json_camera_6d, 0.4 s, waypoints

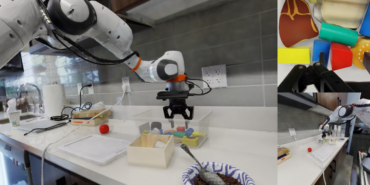R 191 159 777, 11 99 8, -85 5 53, 62. Camera 274, -10 -99 -6
{"arm": {"position": [0.191, 0.159, 0.777], "rotation": [-0.517, 0.129, -0.846, -0.848, 0.054, 0.526], "gripper": 0.062}}

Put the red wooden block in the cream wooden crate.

{"arm": {"position": [0.197, 0.167, 0.782], "rotation": [-0.493, 0.148, -0.857, -0.861, 0.057, 0.505], "gripper": 0.008}}
